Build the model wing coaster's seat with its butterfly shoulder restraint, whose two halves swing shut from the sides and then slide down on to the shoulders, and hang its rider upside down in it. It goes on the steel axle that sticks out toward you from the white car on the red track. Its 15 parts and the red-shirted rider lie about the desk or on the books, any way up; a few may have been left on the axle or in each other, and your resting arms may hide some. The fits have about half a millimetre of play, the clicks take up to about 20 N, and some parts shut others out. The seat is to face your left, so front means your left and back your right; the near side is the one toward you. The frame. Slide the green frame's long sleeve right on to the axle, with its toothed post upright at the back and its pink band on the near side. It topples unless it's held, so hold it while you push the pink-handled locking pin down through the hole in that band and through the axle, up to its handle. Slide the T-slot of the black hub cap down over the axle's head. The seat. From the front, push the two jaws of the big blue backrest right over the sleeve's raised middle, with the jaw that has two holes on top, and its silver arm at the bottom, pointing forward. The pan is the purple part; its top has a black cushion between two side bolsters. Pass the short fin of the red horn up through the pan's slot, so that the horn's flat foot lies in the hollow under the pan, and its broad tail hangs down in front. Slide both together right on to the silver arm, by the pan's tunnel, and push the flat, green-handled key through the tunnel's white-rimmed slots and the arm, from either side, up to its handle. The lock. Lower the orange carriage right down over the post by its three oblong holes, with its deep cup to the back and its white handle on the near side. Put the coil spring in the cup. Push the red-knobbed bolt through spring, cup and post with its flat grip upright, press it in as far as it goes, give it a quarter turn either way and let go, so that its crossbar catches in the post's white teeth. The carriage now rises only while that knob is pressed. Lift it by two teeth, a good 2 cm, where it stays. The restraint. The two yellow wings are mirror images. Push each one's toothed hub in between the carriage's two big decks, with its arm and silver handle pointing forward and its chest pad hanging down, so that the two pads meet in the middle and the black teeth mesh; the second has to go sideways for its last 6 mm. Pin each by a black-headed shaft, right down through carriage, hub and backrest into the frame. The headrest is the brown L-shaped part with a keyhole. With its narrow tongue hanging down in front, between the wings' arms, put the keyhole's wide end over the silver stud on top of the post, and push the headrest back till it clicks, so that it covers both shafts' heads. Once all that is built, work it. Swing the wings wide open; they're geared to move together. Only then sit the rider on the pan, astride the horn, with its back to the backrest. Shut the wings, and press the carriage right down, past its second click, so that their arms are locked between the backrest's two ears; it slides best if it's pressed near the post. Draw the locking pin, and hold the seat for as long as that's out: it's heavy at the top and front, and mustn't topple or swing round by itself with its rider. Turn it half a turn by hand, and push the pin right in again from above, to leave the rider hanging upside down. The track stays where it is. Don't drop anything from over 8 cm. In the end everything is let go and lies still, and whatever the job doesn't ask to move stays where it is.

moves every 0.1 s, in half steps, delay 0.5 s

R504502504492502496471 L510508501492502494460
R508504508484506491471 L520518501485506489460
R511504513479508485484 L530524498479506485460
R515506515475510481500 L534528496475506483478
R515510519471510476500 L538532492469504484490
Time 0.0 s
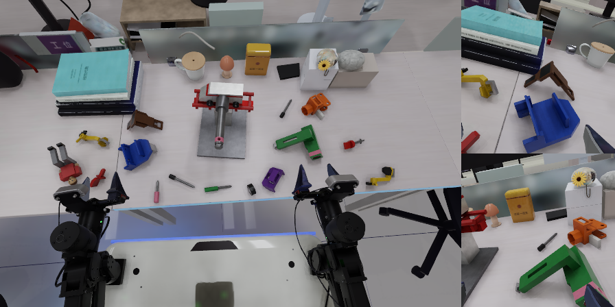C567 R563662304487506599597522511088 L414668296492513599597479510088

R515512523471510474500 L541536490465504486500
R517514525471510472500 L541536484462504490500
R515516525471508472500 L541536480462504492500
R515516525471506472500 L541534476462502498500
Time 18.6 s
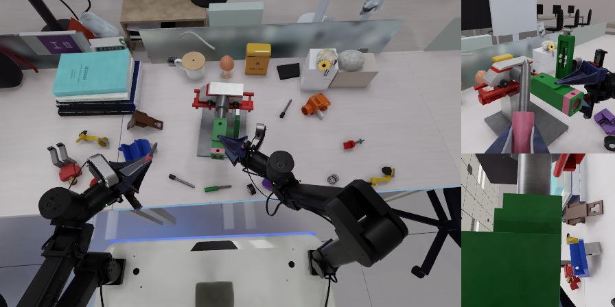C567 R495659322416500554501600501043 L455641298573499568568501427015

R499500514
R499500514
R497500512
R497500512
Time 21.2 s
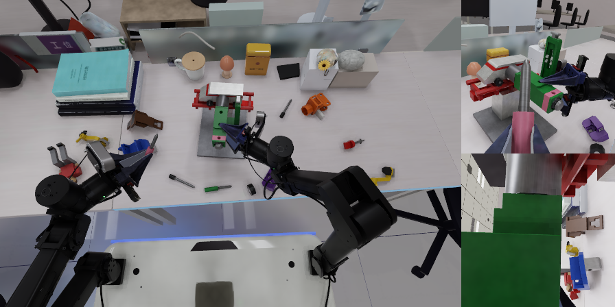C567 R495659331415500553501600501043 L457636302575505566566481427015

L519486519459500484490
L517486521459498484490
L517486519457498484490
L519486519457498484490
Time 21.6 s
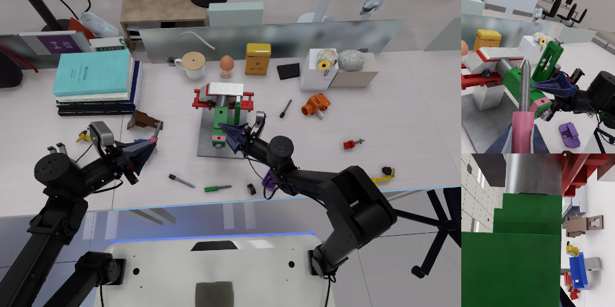C567 R495659331415500553501600501043 L460633307577513563561456434015

L519488519457498486490
L519490519459496486490
L519492517459496486490
L521492515457496488490
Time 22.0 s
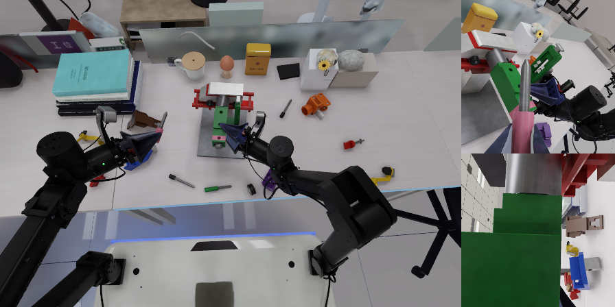C567 R495659331415500553501600501043 L464629311578522558555432452015

L521492515457494488490
L521494513457494488490
L521496513456494490490
L521496513456494490490
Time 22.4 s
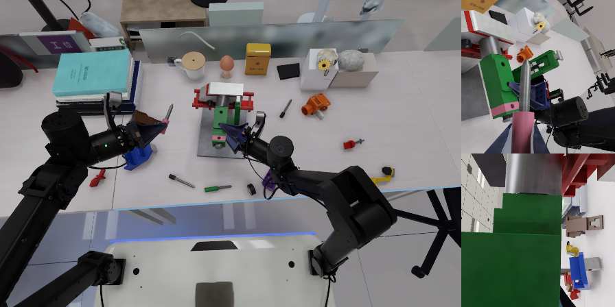C567 R495659331415500553501600501043 L467627315579528554549419469015

L521498511456492490490
L522498509456492492490
L522498507456492492490
L522500507456490492490
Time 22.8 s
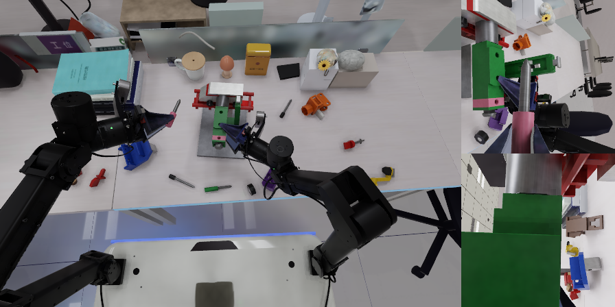C567 R495659331415500553501600501043 L472625318580536548544410494015

L522502507456490494490
L522502505456490496490
L522504503454490496490
L522506501454490496490
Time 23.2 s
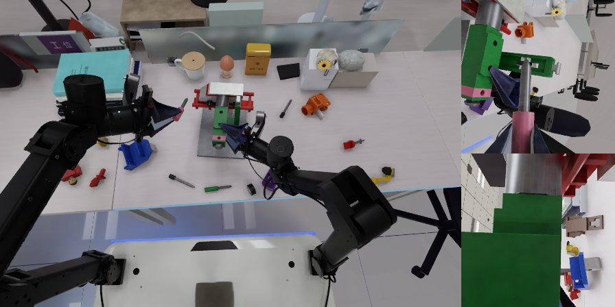C567 R495659331415500553501600501043 L476624321580543541538410520015

L522508501456488496490
L522508499456488498490
L522508497456488500490
L522510495456488500490
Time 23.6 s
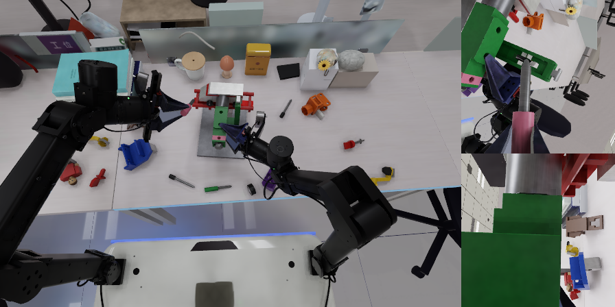C567 R495659331415500553501600501043 L481624324580551532532419548015

L522512493454486500490
L520512493454486502490
L520514491456486504490
L519516489456484504490
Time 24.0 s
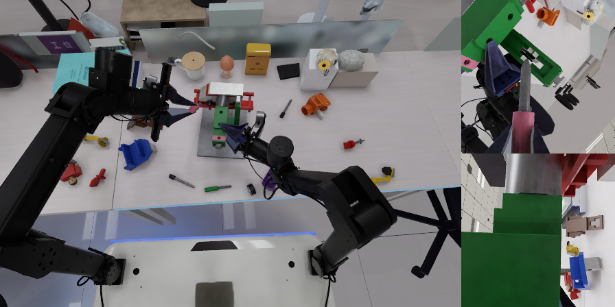C567 R495659331415500553501600501043 L485625325579556525528431567015

L519516487456484504490
L519516485456484506490
L519518483456484508490
L517518481456484508490
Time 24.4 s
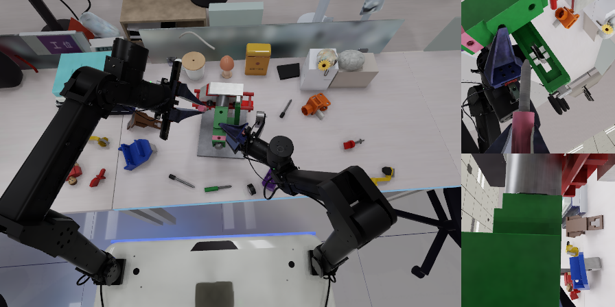C567 R495659331415500553501600501043 L490627325576563515521454587015

L515524481458484508490
L513528483462484508490
L507520486474490507490
L501518490486494503490
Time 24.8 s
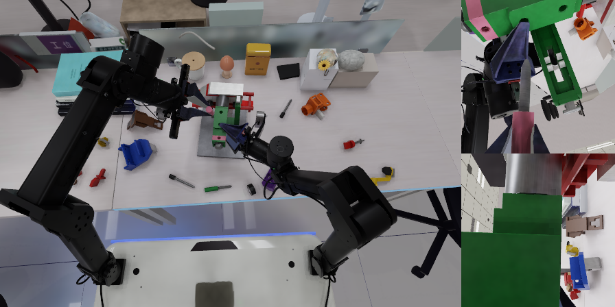C567 R495659331415500553501600501043 L494630325574567507514475596015

L498518492494498502490
L498516494
L500508494
L500506492
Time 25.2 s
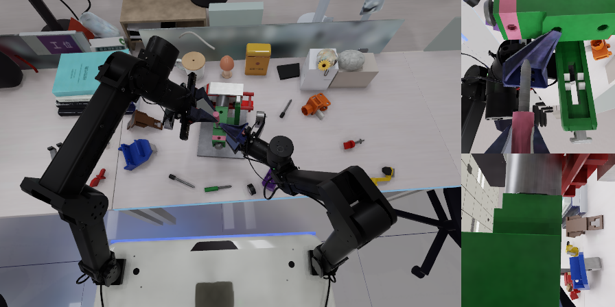C567 R495659331415500553501600501043 L497634323571571498506496600015

L498508492
L498510494496498500490
L498504494
L498498494
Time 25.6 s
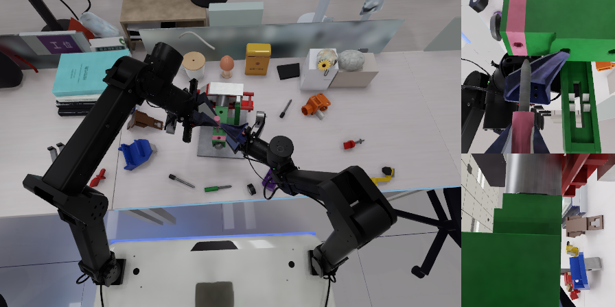C567 R495659331415500553501600501043 L497639323570571497506499600015

L498494494
L498492492
L498492492
L498494494
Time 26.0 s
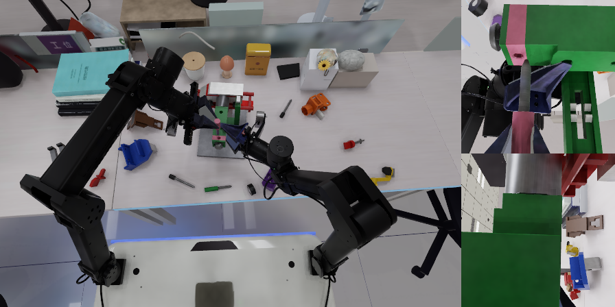C567 R495659331415500553501600501043 L497641323570571497505499600015

L500498496
hold
hold
hold
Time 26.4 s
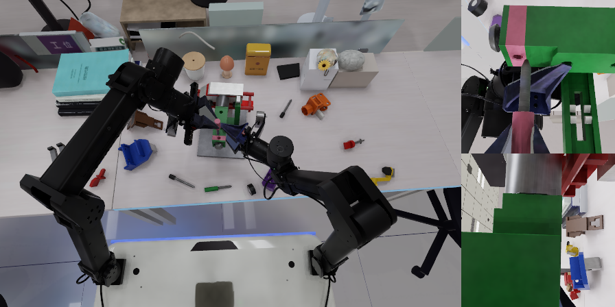C567 R495659331415500553501600501043 L497641322570571497505499600015

L504500494502500496490
L508502492502500492490
L508500496502500494490
L504498502
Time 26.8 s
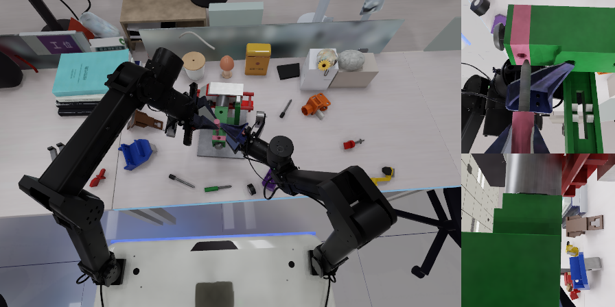C567 R495659331415500553501600501043 L497641322570571497505500600015

L502502500
L502508500
L502510502
L502510502
L502510502
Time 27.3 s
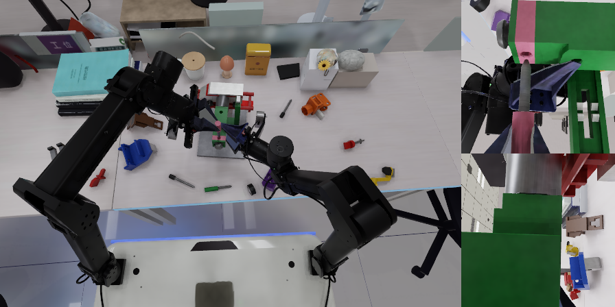C567 R495659331415500553501600501043 L497641321572570497504499600015

L500510502
L500508502
L500508502
L502510502
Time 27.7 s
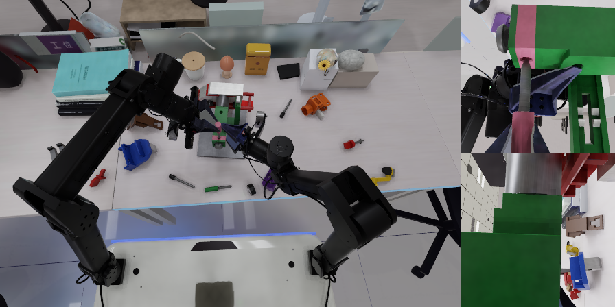C567 R495659331415500553501600501043 L497643321572570497504499600015

L502512502
L502510502
L502508502
L502512502
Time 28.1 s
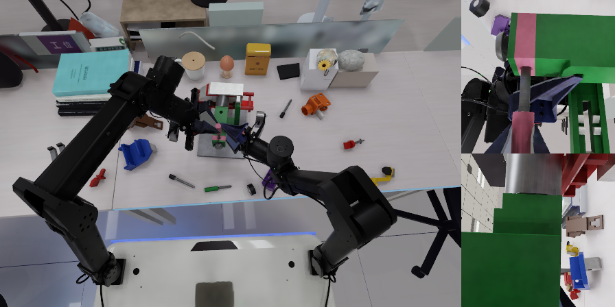C567 R495659331415500553501600501043 L497644321572570497504499600015

L502514502
L502516502
L502516502
L500510502
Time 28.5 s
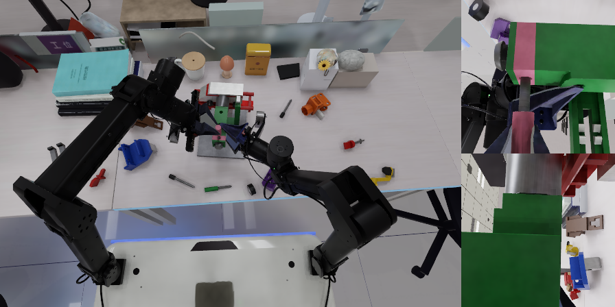C567 R495659331415500553501600501043 L497647321572570497504499600015

L502510502
L502512502
L502516502
L502514502
